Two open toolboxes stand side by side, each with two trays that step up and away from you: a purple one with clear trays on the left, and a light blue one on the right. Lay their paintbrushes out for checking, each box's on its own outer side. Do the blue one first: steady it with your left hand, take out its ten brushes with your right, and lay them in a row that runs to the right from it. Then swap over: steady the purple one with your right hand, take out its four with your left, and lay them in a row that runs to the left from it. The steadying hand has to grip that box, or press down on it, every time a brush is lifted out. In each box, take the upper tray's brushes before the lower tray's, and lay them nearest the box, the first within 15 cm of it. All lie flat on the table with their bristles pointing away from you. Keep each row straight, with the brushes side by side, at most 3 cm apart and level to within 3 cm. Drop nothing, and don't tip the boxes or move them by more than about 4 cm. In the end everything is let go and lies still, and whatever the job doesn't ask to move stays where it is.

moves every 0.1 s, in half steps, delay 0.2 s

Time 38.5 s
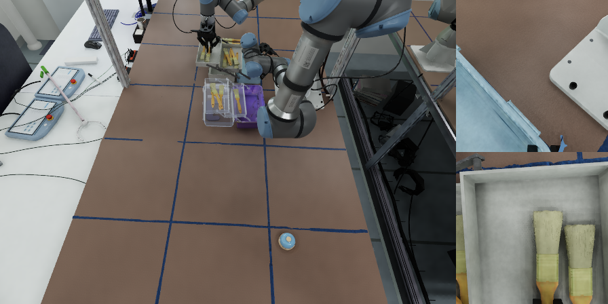C557 R476727576500600501401500512014 L552742539533590529566500425016

R499424520
R499430526
R499448522
R499466518
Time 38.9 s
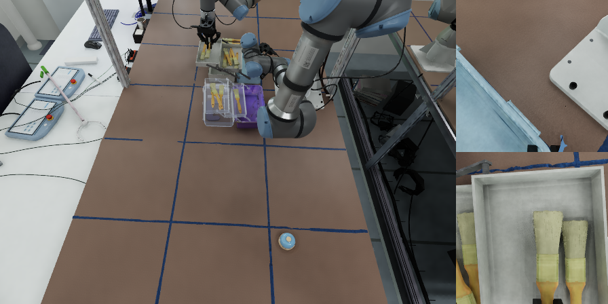C557 R477720578500600501401500512014 L552742539533590529566500425016

R500480510
R500488506
R500492502
R498494500
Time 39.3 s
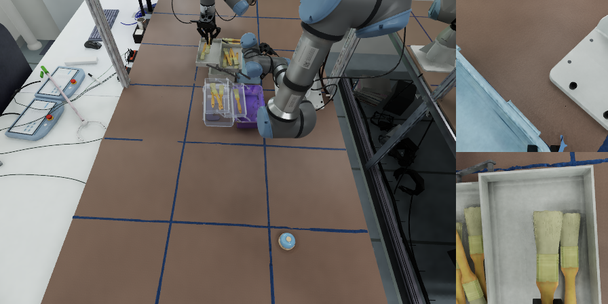C557 R477717580500600501401500512014 L552742539533590529566500425016

R498496500
hold
hold
hold
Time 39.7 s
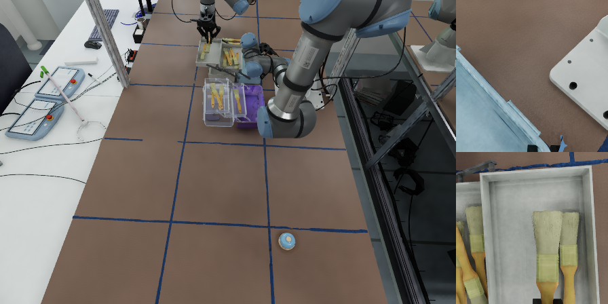C557 R477716580500600500401500512014 L552742539533590529566500425016

hold
R511500516500508500490
R519498533500516500490
R545496576500538500490
R565492615500558500490
R584488651500576500490
R597486674500588500490
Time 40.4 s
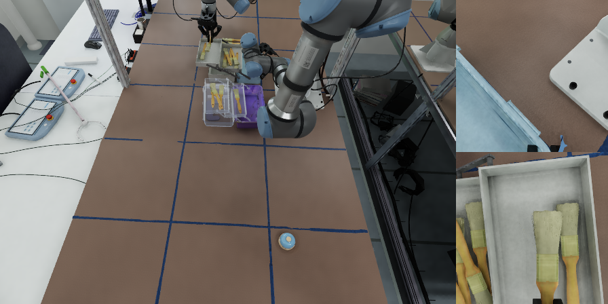C557 R480715586500600500402500521014 L552742539533590529566500425016

R606492686500594500490
R610498692500598500490
R610516692500602500490
R610534692500604500490
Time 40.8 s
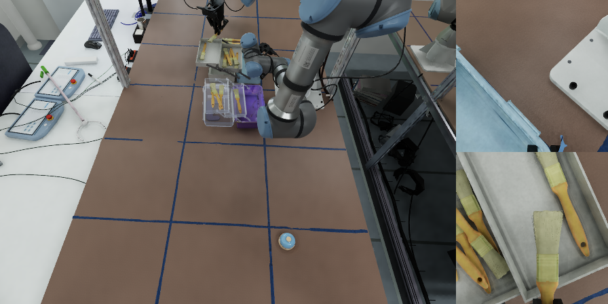C557 R490714604500600500414500551014 L552742539533590529566500425016

R606560686500604500490
R603582678500604500490
R599604670500602500490
R597620664498600500490
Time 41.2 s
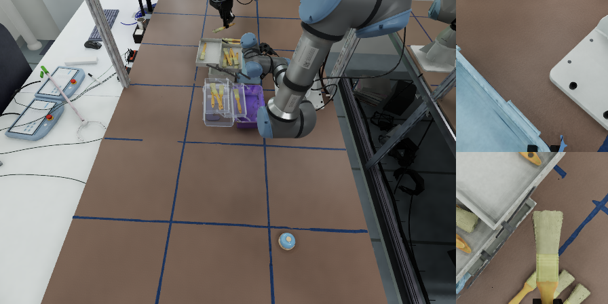C557 R504719630500600500448500585014 L552742539533590529566500425016

R586636651500592500490
R580642637500584500490
R560638604500564500490
R543630572500544500490
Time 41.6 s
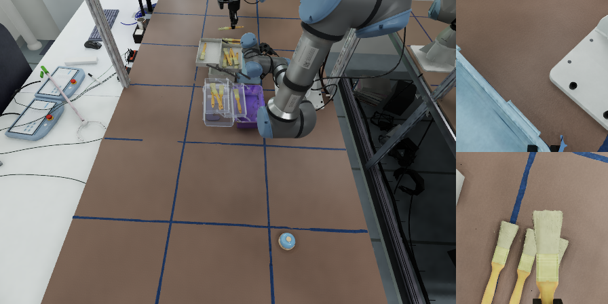C557 R514734648500600500485500599014 L552742539533590529566500425016

R526602543500526500490
R515576525500514500490
R509550514500506500490
R504532506
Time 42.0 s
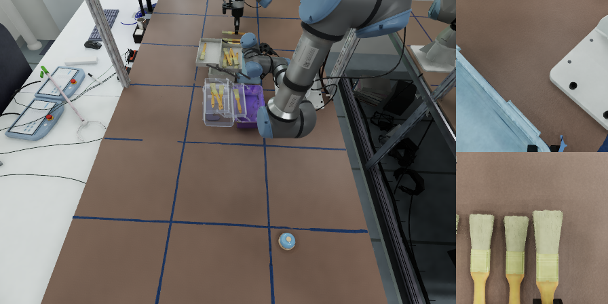C557 R519747656500600500502500600014 L552742539533590529566500425016

R502518502500502500515
R502512500500500500515
R500506500500500500515
R500504500500500500515
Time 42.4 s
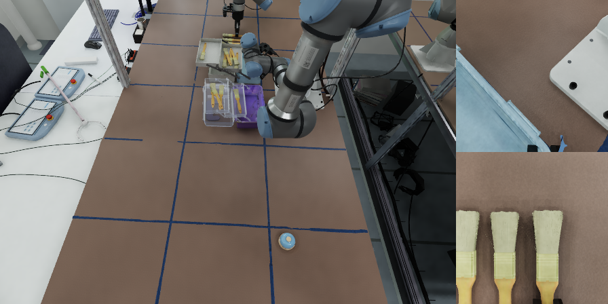C557 R520752657500600500504500600014 L552742539533590529566500425016

R500504500500500500507
hold
hold
hold
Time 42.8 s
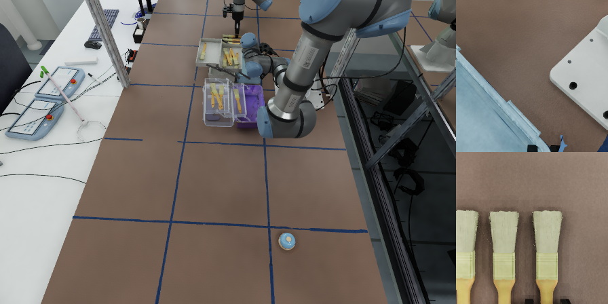C557 R520752657500600500504500600029 L552742539533590529566500425016

hold
R500478500
R500460500
R489418482500490500500
R479384465500478500500
R457364430502458502500
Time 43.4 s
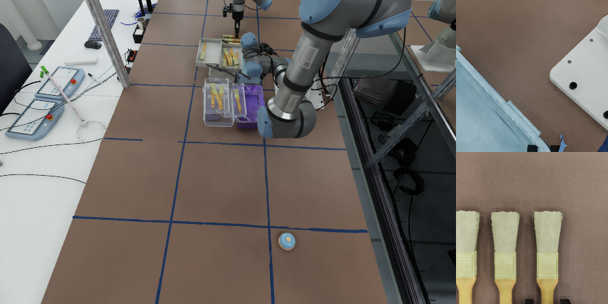C557 R520751657500600500504500600029 L552742539533590529566500425016

R440354400502440502500
R425354373502424504500
R416356357502416504500
R408370344502410504500
